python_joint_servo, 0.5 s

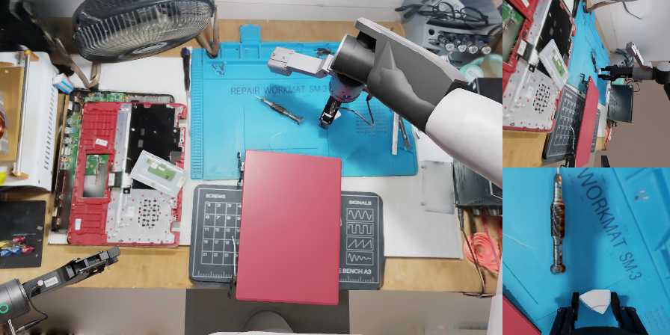R joints 82 17 -114 -60 57 57 35, 491 -102 18, -1 0 -100, 89 -45 -1, 39. L joints -57 118 114 -116 -112 31 -47, 183 289 151, 43 -80 -42, 20 -38 91, 33. Camera 163 52 987, 21 1 -98, 2 -100 0
right.servo_j([1.433, 0.302, -1.982, -1.049, 1.001, 0.989, 0.614])
right.gripper.move(0.039)
left.servo_j([-0.999, 2.067, 1.985, -2.023, -1.963, 0.537, -0.822])
left.gripper.move(0.033)

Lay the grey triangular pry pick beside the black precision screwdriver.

right.servo_j([1.440, 0.299, -1.993, -1.050, 1.005, 0.986, 0.607])
right.gripper.move(0.051)
left.gripper.move(0.034)
